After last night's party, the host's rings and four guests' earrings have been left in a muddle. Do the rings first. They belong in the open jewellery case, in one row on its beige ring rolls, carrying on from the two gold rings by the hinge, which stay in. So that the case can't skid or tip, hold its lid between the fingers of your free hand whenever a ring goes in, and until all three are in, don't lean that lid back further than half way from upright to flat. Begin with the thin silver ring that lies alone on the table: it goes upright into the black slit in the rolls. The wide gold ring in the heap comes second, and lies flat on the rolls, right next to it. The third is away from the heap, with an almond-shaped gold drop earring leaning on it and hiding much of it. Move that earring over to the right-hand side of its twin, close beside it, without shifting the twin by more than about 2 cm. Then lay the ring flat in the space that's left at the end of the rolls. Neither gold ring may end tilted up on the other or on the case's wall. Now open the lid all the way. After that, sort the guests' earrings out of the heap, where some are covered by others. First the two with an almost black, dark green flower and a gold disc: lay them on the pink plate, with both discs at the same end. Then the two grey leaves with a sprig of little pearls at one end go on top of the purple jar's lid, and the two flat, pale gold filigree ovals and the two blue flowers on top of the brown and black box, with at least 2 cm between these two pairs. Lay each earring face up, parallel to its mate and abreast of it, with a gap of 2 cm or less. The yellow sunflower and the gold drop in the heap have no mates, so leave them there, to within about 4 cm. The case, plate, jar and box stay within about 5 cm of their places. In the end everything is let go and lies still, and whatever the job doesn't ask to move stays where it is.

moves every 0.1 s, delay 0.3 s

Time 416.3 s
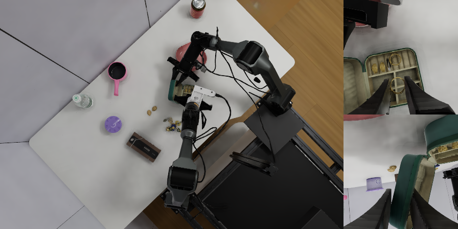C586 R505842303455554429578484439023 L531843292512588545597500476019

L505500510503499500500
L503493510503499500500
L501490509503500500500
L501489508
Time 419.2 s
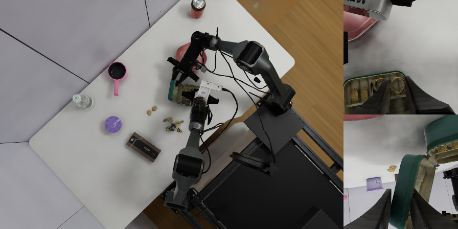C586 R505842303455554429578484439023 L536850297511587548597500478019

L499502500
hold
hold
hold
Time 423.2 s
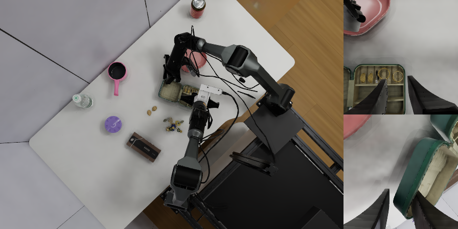C586 R496851307469572438535448422028 L534840292510587548598500479027

hold
hold
R502494504 L490502488493489496500
R503488507 L480505475486477493500
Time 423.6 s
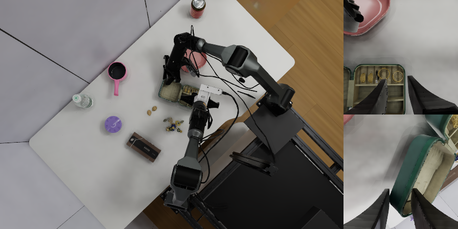C586 R496850307469572437535447423028 L534840292510587548598500479027

R505483509 L470507459479464490500
R506479510 L465508450476456489500
R507475513501502500500 L465506444475451490505
R507473515502504501500 L467504441475449491505
R509470518502512501500 L471502441475449493505
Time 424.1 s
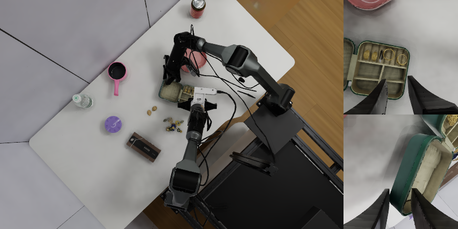C586 R496847308470571436534446423028 L527841280504595531598490516028

R511469521501519500500 L475502442476450495500
R519467522509511506500 L479512451482462498500
R524464523518501512500 L483522459488475499500
R532461520527488516505 L486530471494488500500
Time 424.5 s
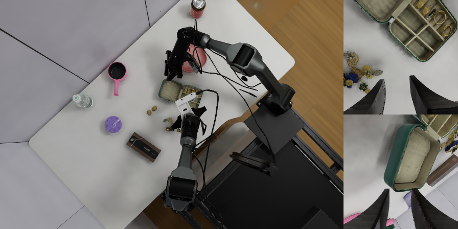C586 R499837312462571440527447420028 L518841262500600508574495567034

R538461518532481517505 L489533482498494500500
R543464517534478516507 L492527492501497500500
R546466516535476515500 L494522496
R548469514536475513506 L496515498
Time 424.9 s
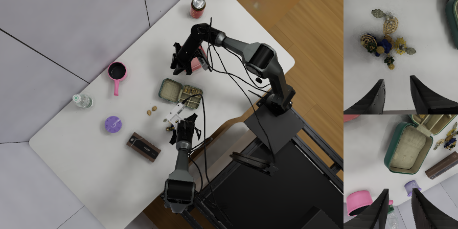C586 R509823316455576453544473414033 L514848252500600500564500577034

R550471512537475512500 L497510499
R552474511537474510507 L497507499
R553477510538474508505 L497506499
R553481509538473507506 L497506499
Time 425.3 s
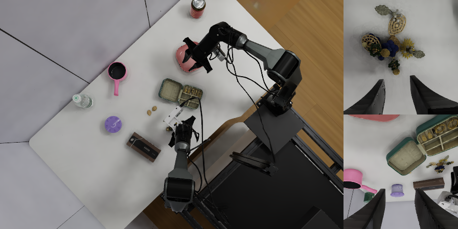C586 R524812318454583469569511428040 L514852251500600501564499577034

R553483508538474505500 L497505499
R555486507539472503507 L498503499
R558488506541471502506 L499502500
R558492505542470499508
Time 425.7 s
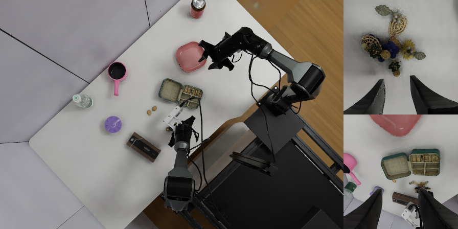C586 R541804318452587486583540461048 L513853251500600500563500578034

R557495504542470497505
R555499504541472495507
R553501505540473494505
R549504505539474491506
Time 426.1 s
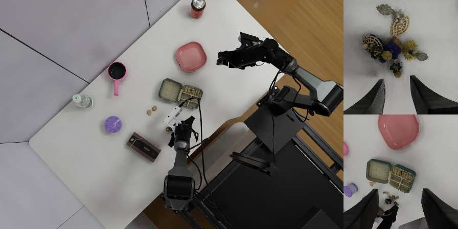C586 R557801317452588504588548503057 L513853251500600500563500578034

R547506505539474490500
R542508505536477489506
R538508505534479488500
R528506506527484490500
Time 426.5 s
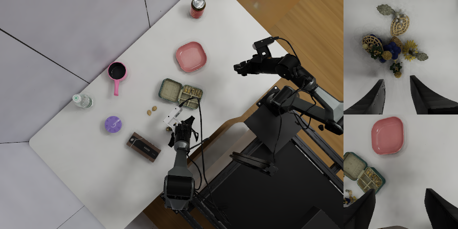C586 R576802316454584527582529550065 L513853251500600500563500578034

R520505507521488492500
R511502507513493496500
R505500507509497498500
R501498506506499500500
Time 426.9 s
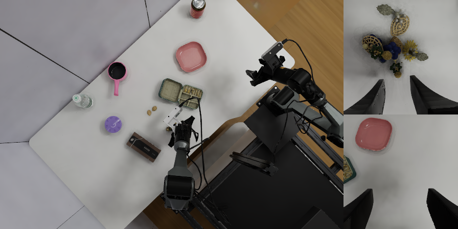C586 R584804316455580539573508568068 L513853251500600500563500578034

R499498505504500501500
R500498506504500500500
R500499506504500500500
R500499505504500500500
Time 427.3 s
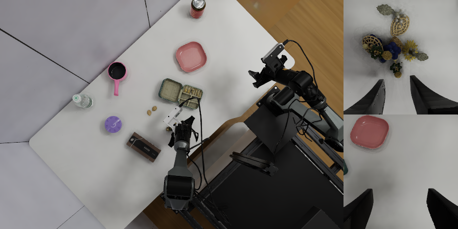C586 R586805316455579541572504569068 L513853251500600500563500578034

R501499503
hold
hold
hold
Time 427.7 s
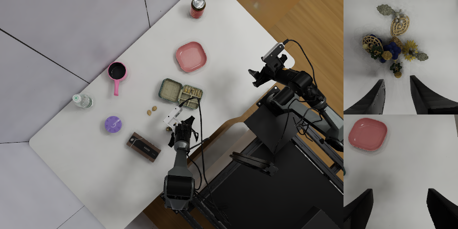C586 R586804318455578544572501570068 L513853251500600500563500578034

hold
L500490501
L501480501501500500500
L500477501501495499500
L498477499500491499500
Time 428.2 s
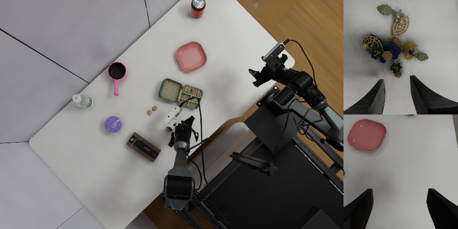C586 R586804318456578545572501569068 L513853252500600501563499578034

L490482499499475499500
L483486500499461499500
L479492502498454499500
L478496502498453499500
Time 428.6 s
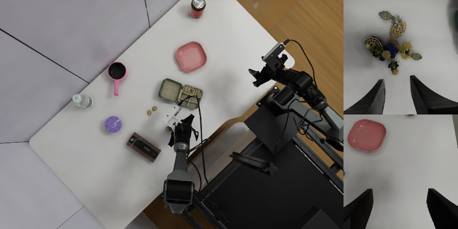C586 R586804318455578545572501569068 L511847253500600502550499587034

L483499502499462499500
L489503500498470499500
L493507498498483499500
L496509499499492499500
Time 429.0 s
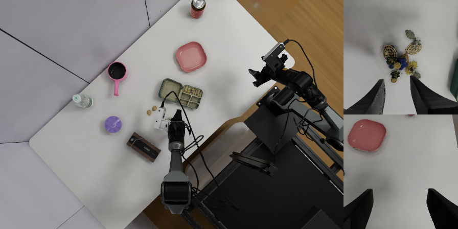C586 R586804318455578545572501569068 L505846255499600502508498600034

L498507499
L499505498
L501503497
L502502496
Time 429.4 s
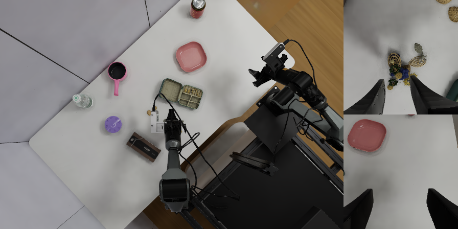C586 R586804318455578545572501569068 L502848255500600501493499600034

L502502495
L502502495
L501502496
L501501498
hold
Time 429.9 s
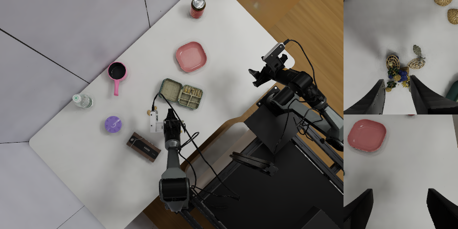C586 R586804318455578545572501569068 L502848255500600501493499600034

hold
L499505498
L498510497499498500500
L498513497
L499513499
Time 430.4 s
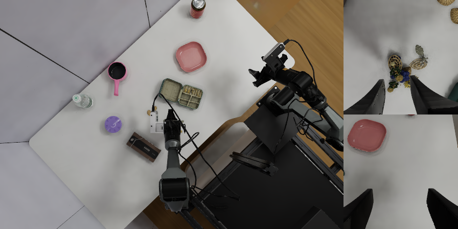C586 R586804318455578545572501569068 L502849254500600500493500600034

L499512501
L499511502
L499507501
L499503501
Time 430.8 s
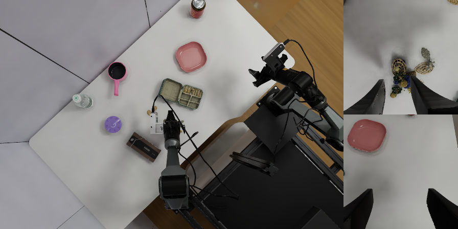C586 R586804318455578545572501569068 L502853253500600499493501600034

hold
hold
hold
L499500501501499500477
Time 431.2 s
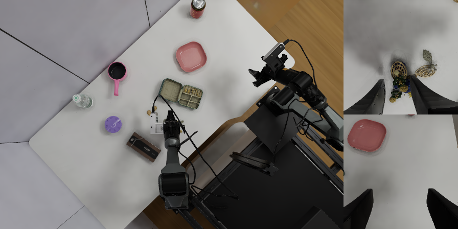C586 R586804318455578545572501569068 L502854253500600499493501600034

L499500501501500500477
L500500500500500500488
L500500500500500500495
L500500500500500500495
L500500500500500500494
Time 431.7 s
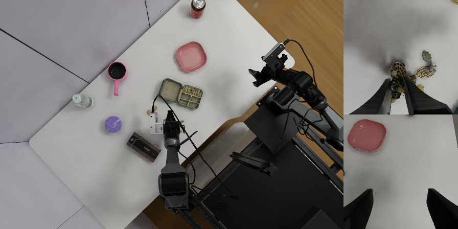C586 R586804318455578545572501569068 L502855254500600500492500600017

L500489501501500500504
L501479502
L501472510503502500500
L502469518503503500500
L504474542505507501500
L507478563507511501500
L512484578509515501500
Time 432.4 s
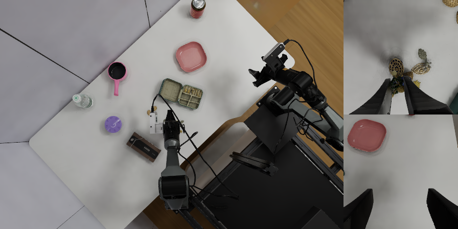C586 R586804318455578545572501569068 L501849256500600502492498600017

L514488582509517501500
L518491581509518502500
L521492580509518502500
L526494579509519502500
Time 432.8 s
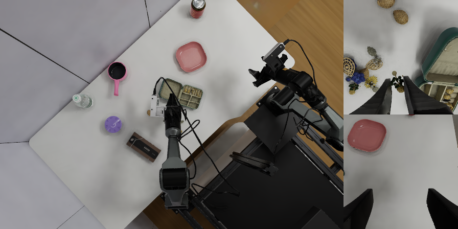C586 R586804318455578545572501569068 L504844283499599513507487599017

L528495578510520503500
L533498574511521503500
L537499570512522504500
L537505559511520504500
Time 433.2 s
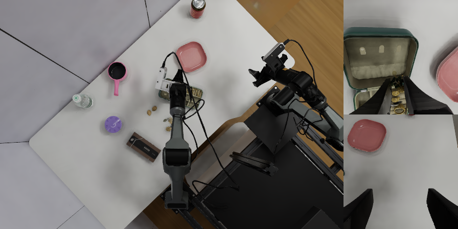C586 R586804318455578545572501569068 L510844310500597524526476594017

L536509549511519504500
L526516532507513502500
L516520521503507501500
L508517510501503500500
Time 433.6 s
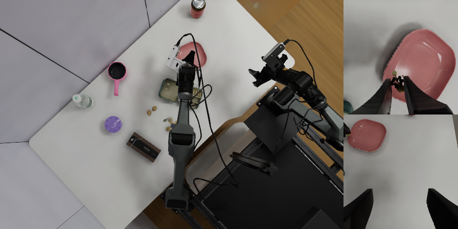C586 R586804318455578545572501569068 L520847329502594535544468584017

L505513504
L504506502
L504502504
L504501504
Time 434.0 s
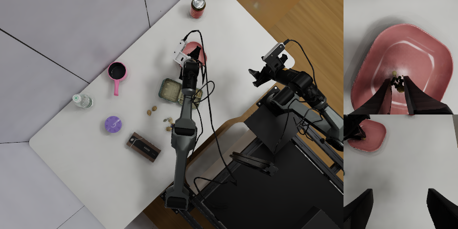C586 R586804318455578545572501569068 L523856333503593536548467581017

L504501503
L504500502
L504499502
L504499501
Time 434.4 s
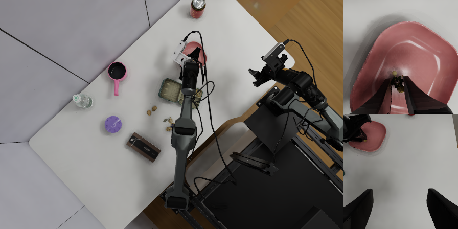C586 R586804318455578545572501569068 L523857334503593537548467581017

L503499500
L503499500
L503499500
L503499500
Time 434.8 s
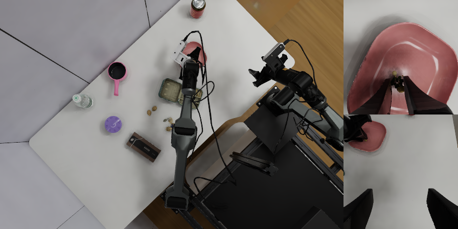C586 R586804318455578545572501569068 L523857334503593538549466580017

L503499500
L503499500
L502499500
hold
hold
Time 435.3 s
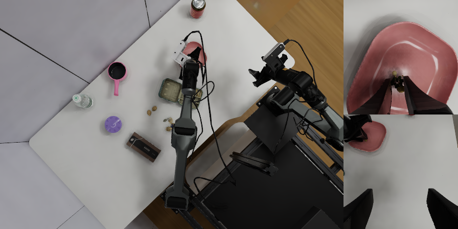C586 R586804318455578545572501569068 L523857334504593537549466580017

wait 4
L499499500500500501514
L500499500500500501508
hold
L498501499
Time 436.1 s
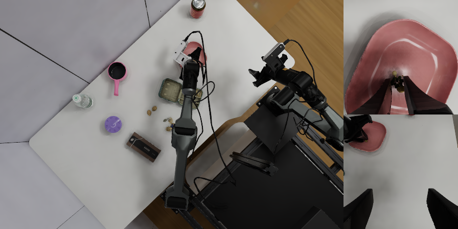C586 R586804318455578545572501569068 L524857334504593538549465580021

L498501499
hold
hold
L498490500502500500500
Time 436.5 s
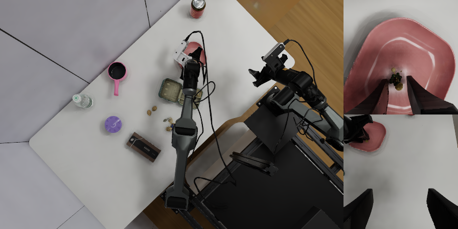C586 R586804318455578545572501569068 L524857334504593538550466580025

L498480500505500500500
L498471494504500500500
L498463492504499500500
L495465471498499500500
L492472451493499500500
L491483434490499501500
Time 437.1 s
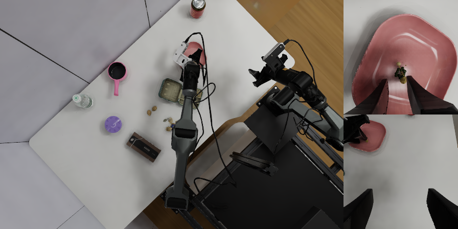C586 R586804318455578545572501569068 L524852329504593536550467580025

L490489427489498501500
L490493425490498501500
L490494425491498501500
L491496425492498501500
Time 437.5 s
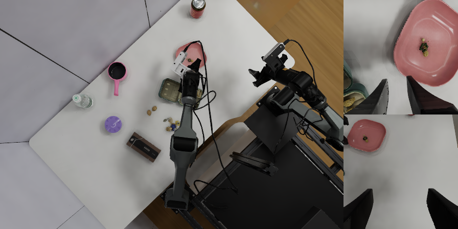C586 R586804318455578545572501569068 L521847306502598521549480585025

L491498425493498501500
L491500426493499501500
L492502426494499501500
L493504434494499500504
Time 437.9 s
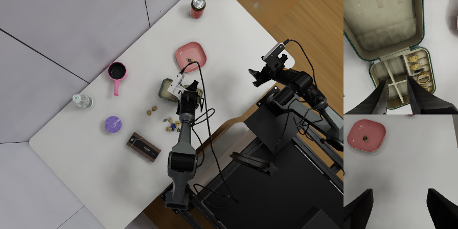C586 R586804318455578545572501569068 L518846282501600510548491587025

L493506440495499500500
L495513458
L496520471
L498519486
